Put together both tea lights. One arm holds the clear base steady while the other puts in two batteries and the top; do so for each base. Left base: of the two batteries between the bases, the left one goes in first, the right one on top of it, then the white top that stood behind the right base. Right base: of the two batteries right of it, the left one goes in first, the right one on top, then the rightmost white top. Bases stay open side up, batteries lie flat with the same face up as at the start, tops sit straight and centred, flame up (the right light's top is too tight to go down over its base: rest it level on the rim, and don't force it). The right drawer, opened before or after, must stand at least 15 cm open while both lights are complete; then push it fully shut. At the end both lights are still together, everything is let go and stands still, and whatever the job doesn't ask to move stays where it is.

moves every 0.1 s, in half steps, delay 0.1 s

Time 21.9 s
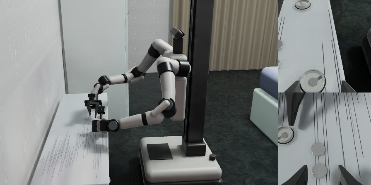C520 R428700679503566425400500495029e495659774 L445707664497545589600500503038e533657617

R504508482 L498496496
R501514488 L498496498
R505516486 L498496498
R505512490 L498496498
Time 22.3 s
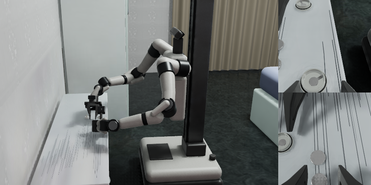C520 R428702676503566425400500496029e494660771 L444707664497545589600500504038e533657617

R503508488 L500496498
R501508490
R505510488 Le494486497
R505508490 Le494486497
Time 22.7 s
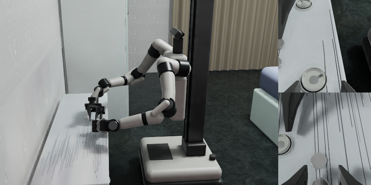C520 R429704675503566425400500496029e495660770 L444707664497545589600500504038e533657617

R503508492
R501504494
R502500496
R502500496
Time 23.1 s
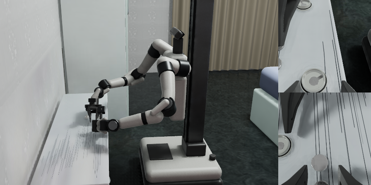C520 R429705674503566425400500496029e495661769 L444707664497545589600500504038e533656617

R502500496
R502498496
R500496498
hold
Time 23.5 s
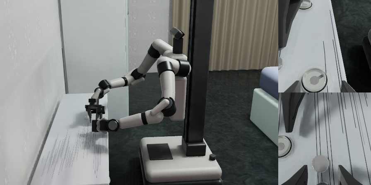C520 R429705673503566425400500496029e495661769 L444707664496545589600500504038e533656617

hold
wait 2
R503504494 L495504506
R503512488 L493508511
R505518488 L493510515
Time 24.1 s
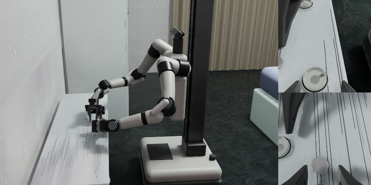C520 R429706673503566425400499496029e495661768 L444707664496545589600500504038e532656617

R505518490 L492510517
R503512492 L493508511
R503508492 L495504510
R502506496 L497500508
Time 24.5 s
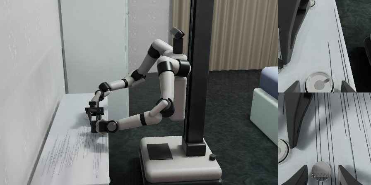C520 R430709671503566425400499496029e495663767 L443709666496545589600500504038e531658619

R502506500
R500506502
R500506502
R500506502502502500486 L500500502498502500485
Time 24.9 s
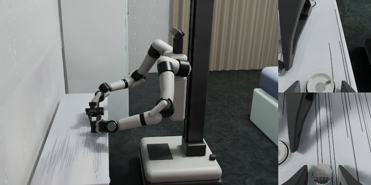C520 R430710670503566425400499495029e495663766 L442709666496545589600500504038e531658619

R500504504502502500486 L500498502500502500485
R502504504502500500492 L500500500500500498492
R502504504
R502504504
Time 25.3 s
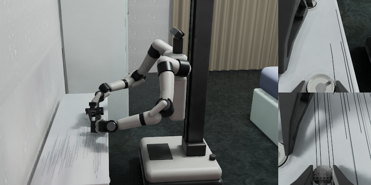C520 R430710670502566425400498496018e495663766 L442709667496545589600500504028e530658619

R504504504
R502496502500500498507 L502498500500500500506
R502490502
R502484502
R500482504 L500496500
R500480504 Le494486497
R500482500 L500496500e494486497
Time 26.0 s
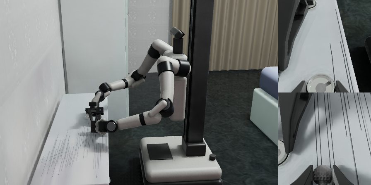C520 R430710671502566425400499497018e495663766 L442709667497545589600500504028e530658619

R498482498
R498484498 L498498496
R498484498
R500486498
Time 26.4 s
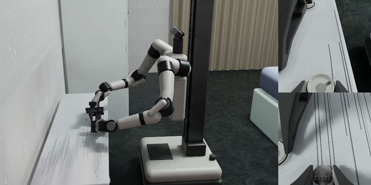C520 R430709671502567425400499497018e495663767 L442709667497545589600500503027e530657619

R500488500
R500492500
R498496502
R498496500
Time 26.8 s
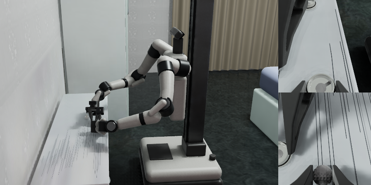C520 R430708671502566425400499496018e495662767 L442709667496545589600500504027e530657619

hold
hold
R500496500
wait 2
R508472501
R514444503
R524448518
R531476531
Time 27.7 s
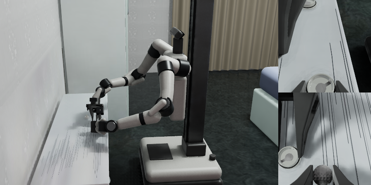C520 R432701671503566425400499496018e495661769 L442709667496545589600500504027e530657619

R531504537
R523520514
R515520493
R514512479
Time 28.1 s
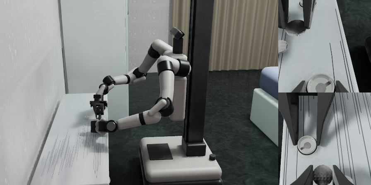C520 R437700675503566425400500496018e497661775 L442709667496545589600500504027e530657619

R510506479
R505508484
R505508486
R505508486 L500496502
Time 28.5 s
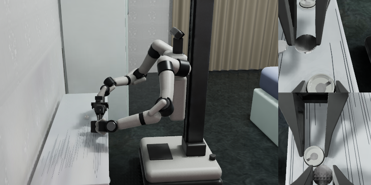C520 R439701672504566425400499495018e497662774 L442709667496545589600500504027e530657619

R507512489
R505510490
R503508494
R498504498
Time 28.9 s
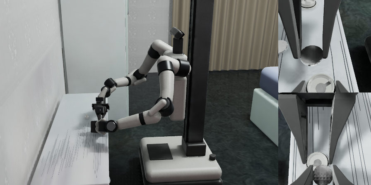C520 R440702670504565425400500495018e498663772 L442709667496545589600500504027e530657619

R498504500
R498504500
hold
hold
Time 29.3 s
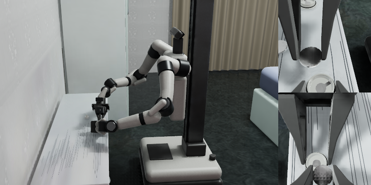C520 R440702669503566425400499495018e498663772 L442709667496545589600500504027e530657619

hold
hold
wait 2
R503502494
R507504489
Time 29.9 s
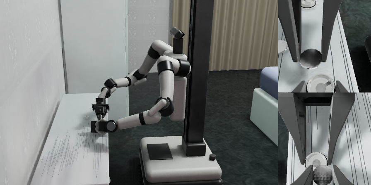C520 R440703669503566425400499496018e498663772 L442709667496545589600500504027e530657619

R509504485
R507502487
R505502488
R507502489
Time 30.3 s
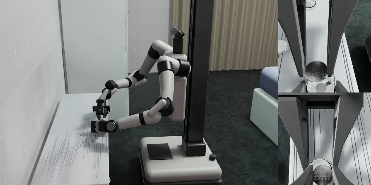C520 R442704667503566425400499496018e498664770 L442709667496545589600500504027e530657619

R505502490
R503498494
R500496498
R500496500
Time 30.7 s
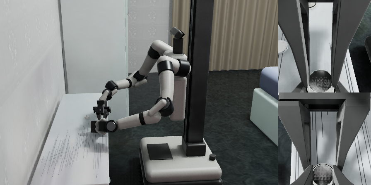C520 R442705665503566425400499496018e498665769 L442709667496545589600500504027e530657619

R500496500
R500496500
R500496500
R500496500
R500496500
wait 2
R500498500502500500514
R500498500502500500505
R500496500
R500494498
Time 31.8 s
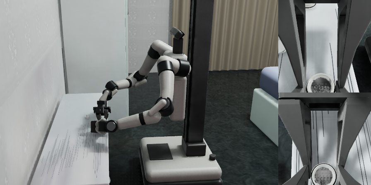C520 R443705665503566425400500496026e498665769 L442709667496545589600500504027e530657619

R500496500
hold
R498496500
R491484513
R486470525
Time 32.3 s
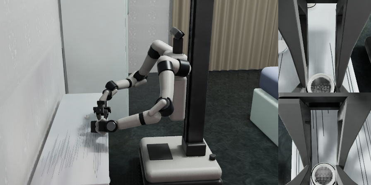C520 R442705666503566425400500496023e498665770 L442709667496545589600500504027e530657619

R466478545500502500509
R451488558500502500509
R462496543500500500506
R464502545
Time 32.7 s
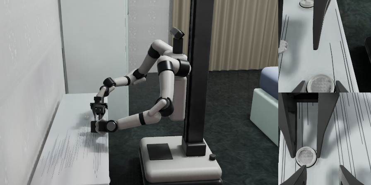C520 R435702674500567426400498497031e497662773 L442709667496545589600500504027e530657619

R462498543
R462494541
R469496537
R477496528
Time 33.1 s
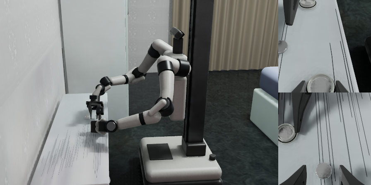C520 R429702680501567426400498497031e496660775 L442709667496545589600500504027e530657619

R477498528
R491504513
R500510500
R505512494
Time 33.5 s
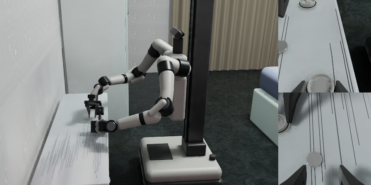C520 R426703683501567425400498497031e496659775 L442709667496545589600500504027e530657619

R505508494
R509510493
R507512493
R507512493
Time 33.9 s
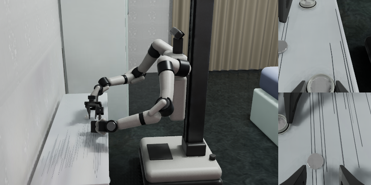C520 R427704682502567425400499496031e496660774 L442709667496545589600500504027e530657619

R505510494
R504508496
R502506498
R502504498
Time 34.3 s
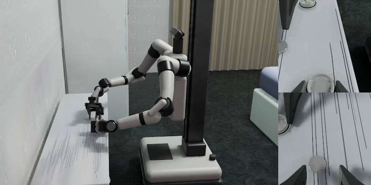C520 R428706681502567425400499496031e496661773 L442709667496545589600500504027e530657619

hold
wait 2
R504510496
R507516493
R509518489
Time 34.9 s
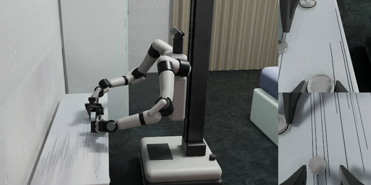C520 R428707680502567425400499496031e496661773 L442709667496545589600500504027e530657619

R507514489
R505510492
R505508494
R502506498
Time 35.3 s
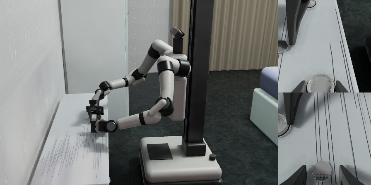C520 R429710678502566425400499496031e496662772 L442709667496545589600500504027e530657619

R502506498
R504508500
R504510500
R504510502502500498484
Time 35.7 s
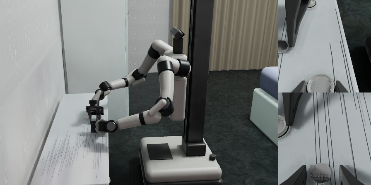C520 R429710678502566425400498496031e496663771 L442709667496545589600500504027e530657619

R504510502502500498484
R504510504502500498490
R501510506
R503510506
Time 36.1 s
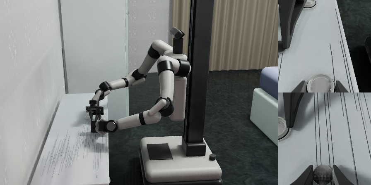C520 R429710677502566425400498496018e496663771 L442709667496545589600500504027e530657619

R503510506
R504494504502502498507
R504478504
R502478504
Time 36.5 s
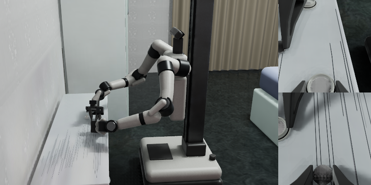C520 R429710677502567425400498496018e496663771 L442709667496545589600500504027e530657619

R498482504
R498486500
R498486500
R498486500
R498486500
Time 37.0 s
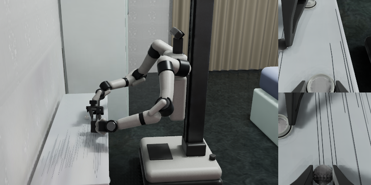C520 R430710678502567426400499497018e497662772 L442709667496545589600500504027e530657619

R498488500
R498488498
R498490498
R498492498
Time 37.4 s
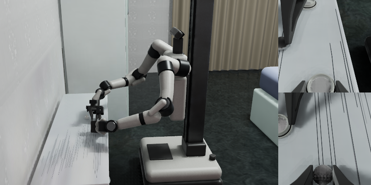C520 R429709678502567426400499497018e496662772 L442709667496545589600500504027e530657619

R498494500
R498496500
R500496500
hold
R506472499
R510446497
R527450490
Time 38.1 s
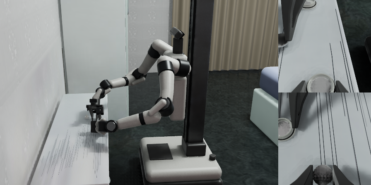C520 R431704678502567426400499497018e497661773 L442709667496545589600500504027e530657619

R537472489500498500500
R539496493
R525512490
R515516485
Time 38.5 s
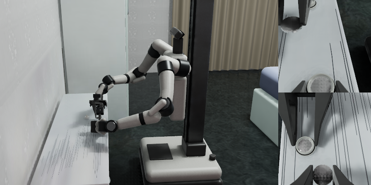C520 R436699676503567426400499495018e497660775 L442709667496545589600500504027e530657619

R514516481
R512512481
R507510485
R507512487
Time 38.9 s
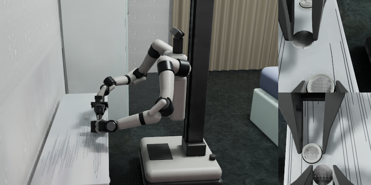C520 R438701673503566425400499495018e497662774 L442709667496545589600500504027e530657619

R507512487
R507512487
R505512490
R502510496
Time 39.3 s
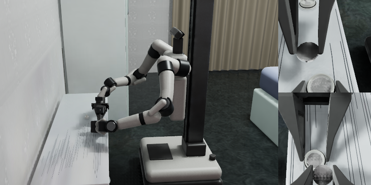C520 R440702670503566425400499495018e497662773 L442709667496545589600500504027e530657619

R502508498
R502506500
R502506500
R502506500
R500506500
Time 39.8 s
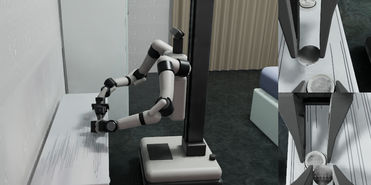C520 R440702670503566425400499495018e497663772 L442709667496545589600500504027e530657619

R500502498
R500500498
hold
hold
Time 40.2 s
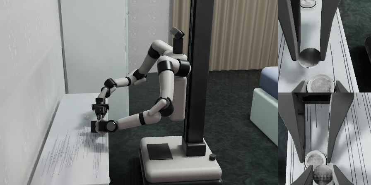C520 R440703670503567425400499496018e497663772 L442709667496545589600500504027e530657619

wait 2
R503502494
R507504489
R509504485
R509504487
R503502492
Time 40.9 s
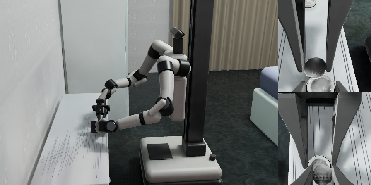C520 R441704668503567425400499496018e498664771 L442709667496545589600500504027e530657619

R505502492
R505504490
R507502489
R505500494
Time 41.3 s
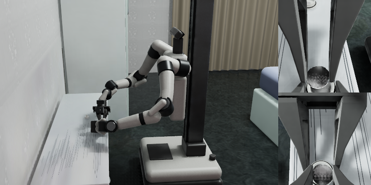C520 R442705666503567425400499496018e498664770 L442709667496545589600500504027e530657619

hold
hold
hold
R498498502500500500514
R498498502500500500505
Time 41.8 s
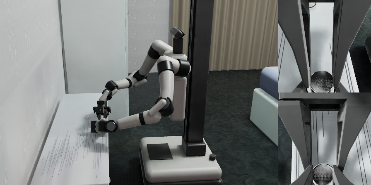C520 R443705665503567425400500496020e498665769 L442709667496545589600500504027e530657619

hold
hold
hold
hold
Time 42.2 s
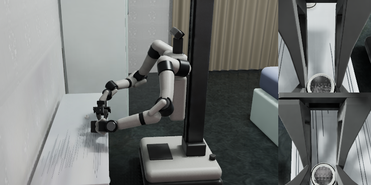C520 R443705666503567426400500496023e498664770 L442709667496545589600500504027e530657619

hold
R497476514
R493454530
R475456550
R461466559
R463482555
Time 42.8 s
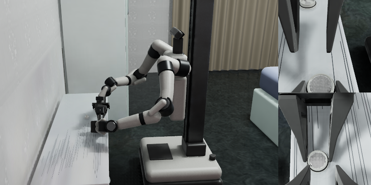C520 R439700672502567426400499496023e497662774 L442709667496545589600500504027e530657619

R465490555502500498500
R459492557
R454492560
R454494562502500500500
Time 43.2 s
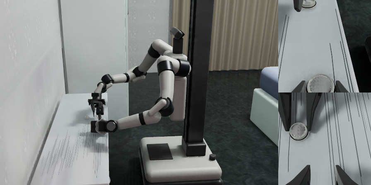C520 R430699685502567426400499497023e497659778 L442709667496545589600500504027e530657619

R458494561
R456492560
R454490560502500500500
R455492558
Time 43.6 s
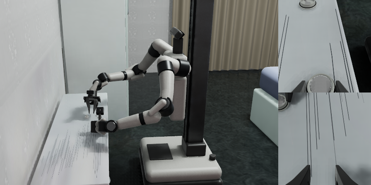C520 R423700695502568427400500497023e496656781 L442709667496545589600500504027e530657619

R459490553
R464490547
R473490536502498502500
R475490530
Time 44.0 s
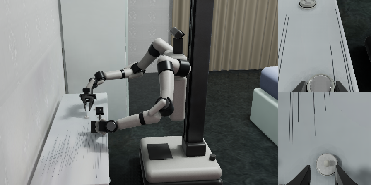C520 R415700705502569427400500497023e495654781 L442709667496545589600500504027e530657619

R487496507
R497504490
R506504476
R506502480
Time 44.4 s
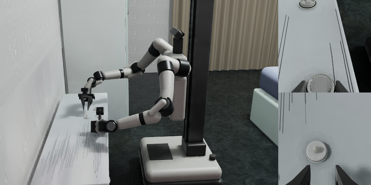C520 R413701707502569428400499497023e494653781 L442709667496545589600500504027e530657619

R505506486
R503508486
R503510484
R503506486
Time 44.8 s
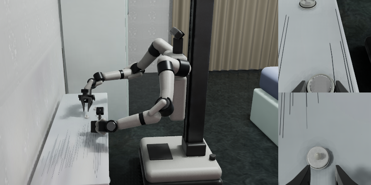C520 R413702705502569428400499497023e494654779 L442709667496545589600500504027e530657619

R503502488
R503502490
R503502492
R503500494
